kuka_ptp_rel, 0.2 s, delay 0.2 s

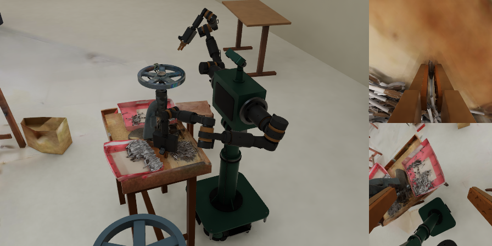R joints 98 30 143 115 123 -97 -94, 183 -491 426, 58 -1 -81, -51 -78 -36, 72. L joints -17 98 25 -70 -116 71 -114, 475 66 15, 1 0 -100, 70 -71 1, 5. Camera 872 1473 1243, -28 -78 -56, -94 34 0

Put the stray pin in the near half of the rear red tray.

L: PTP_REL {A1 -1.44, A2 -0.26, A3 -1.05, A4 0.10, A5 -0.88, A6 1.52, A7 0.30}
L: GRIP(0.0)
